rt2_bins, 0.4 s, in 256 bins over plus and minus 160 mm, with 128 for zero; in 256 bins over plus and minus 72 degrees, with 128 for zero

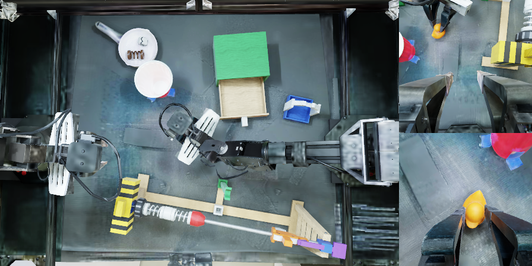R 66 48 42, 36 56 -74, 84 -54 0, 22. L -13 201 239, -3 -48 -88, -100 5 0, 29. Camera -9 -22 846, 7 2 -100, 1 -100 -2

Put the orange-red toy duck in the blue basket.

0 136 104 169 127 129 125 255 128 128 128 128 128 128 136
